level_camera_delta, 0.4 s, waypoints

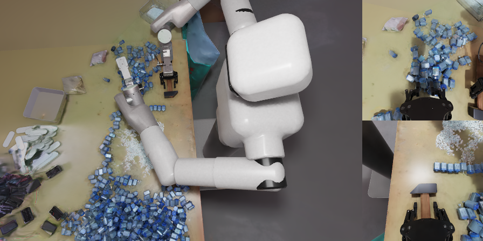R -59 1062 533, 6 82 -57, -100 0 -10, 43. L -235 1020 499, -22 80 56, 92 -1 38, 28. Camera 1080, 0 95 31, 100 0 0

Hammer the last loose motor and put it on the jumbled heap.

R500500500500500500501 L500498501500500501499
